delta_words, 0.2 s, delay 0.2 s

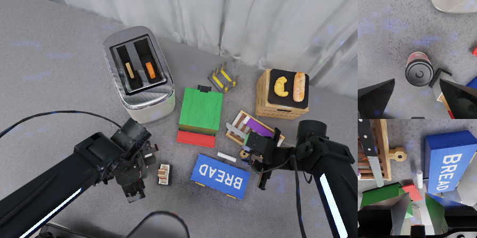R 200 691 72, -56 82 13, -41 -14 -90, 26. L -132 673 56, 1 100 3, 94 -2 35, 73. Camera 797, 0 97 26, 100 0 0

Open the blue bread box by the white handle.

R left 7 down 16 near 7 tipnear 7 ccw 3 close 1 L tipaway 0 open 1
